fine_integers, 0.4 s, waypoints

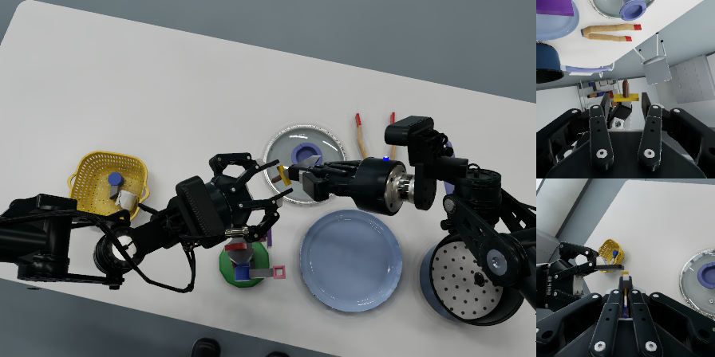R 434 -29 247, 15 83 -54, 57 -52 -64, 5. L 422 -1 235, 62 -66 -42, 78 59 24, 45. Camera 205 -28 992, 27 5 -96, 19 -98 0
43436,-2886,24661,-21112,-5723,-5111,502,42232,-147,23491,10356,17420,-3471,4536

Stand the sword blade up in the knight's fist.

40191,-3238,24408,-21759,-8930,-5284,0,40032,4420,27148,9248,17374,-4136,4672
